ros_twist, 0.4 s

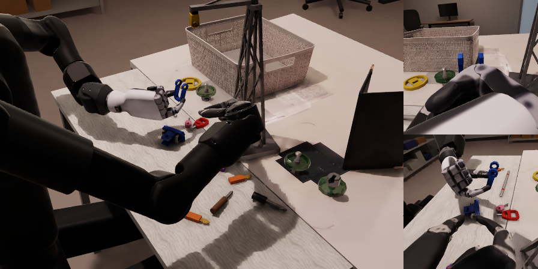R 471 5 120, -49 78 -39, 87 46 -17, 17, tips 6 97 169, 8 138 178, -12 101 122, -23 102 121, -37 101 123. L 459 118 105, 97 18 -14, 17 -98 -7, 31, tips 29 107 163, 31 161 168, 30 111 106, 50 114 101, 65 118 97. Camera 47 -779 683, 39 72 -58, 88 -48 -1

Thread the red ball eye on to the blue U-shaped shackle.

right_twist: {linear: {x: -0.001, y: 0.003, z: 0.001}, angular: {x: 0.01, y: 0.00, z: 0.00}}
right_gripper: {position: 0.016}
right_thumb: {thumb_x: 0.000, thumb_y: 0.000, thumb_z: 0.000}
right_index: {index_x: 0.000, index_y: 0.000, index_z: 0.000}
right_middle: {middle_x: 0.000, middle_y: 0.000, middle_z: 0.000}
right_ring: {ring_x: 0.000, ring_y: 0.000, ring_z: 0.000}
right_little: {little_x: 0.000, little_y: 0.000, little_z: 0.000}
left_twist: {linear: {x: -0.011, y: 0.061, z: 0.078}, angular: {x: -0.35, y: 0.02, z: -0.27}}
left_gripper: {position: 0.019}
left_thumb: {thumb_x: 0.000, thumb_y: 0.000, thumb_z: 0.000}
left_index: {index_x: 0.000, index_y: 0.000, index_z: 0.000}
left_middle: {middle_x: 0.000, middle_y: 0.000, middle_z: 0.000}
left_ring: {ring_x: 0.000, ring_y: 0.000, ring_z: 0.000}
left_little: {little_x: 0.000, little_y: 0.000, little_z: 0.000}
